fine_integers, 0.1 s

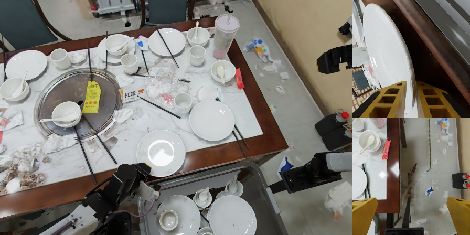R 270 -430 314, 48 -2 -88, -1 -100 1, 94. L 159 200 24, 47 -55 -69, -45 52 -72, 11. Camera -37 137 811, 43 -11 -90, -24 -97 0
26967,-43023,31446,30272,-61,7794,9400,15926,19968,2369,-9271,24950,-10632,1057

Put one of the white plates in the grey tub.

26972,-43024,31455,30269,-57,7800,9400,15552,20055,2840,-9244,24859,-10681,0
